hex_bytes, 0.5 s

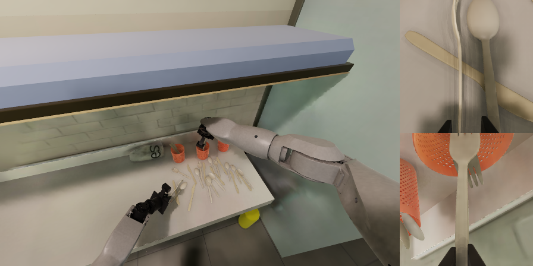R 49 638 640, 5 85 53, -89 -20 41, 8. L -176 812 319, 37 71 60, 80 8 -59, 20. Base. Camera 849, 0 70 72, 100 0 0

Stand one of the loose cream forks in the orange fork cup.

9007C99537FF81981DF8C7707BE8838137F2812C88800800800
